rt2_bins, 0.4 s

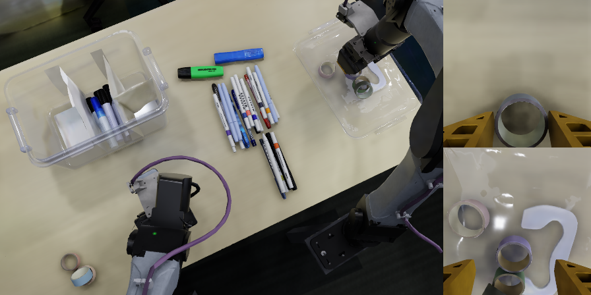R 320 -435 64, 16 3 -99, 8 -100 -2, 57. L 240 103 32, 36 4 -93, -2 -100 -5, 37. Camera 129 27 830, 21 -12 -97, -50 -86 0

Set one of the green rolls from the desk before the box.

0 128 128 129 128 128 128 99 128 128 128 128 127 128 255
